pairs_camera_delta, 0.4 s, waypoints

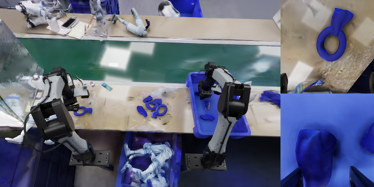R 403 6 1031, 0 52 86, -5 86 -51, 55. L -378 52 896, -2 49 87, 37 81 -45, 97. Camera 922, 1 -50 -87

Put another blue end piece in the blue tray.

R: position x=+1 y=-70 z=-107 rotation rx=+0.8 ry=-0.5 rz=+0.3 | L: position x=+0 y=+0 z=+0 grip=+1
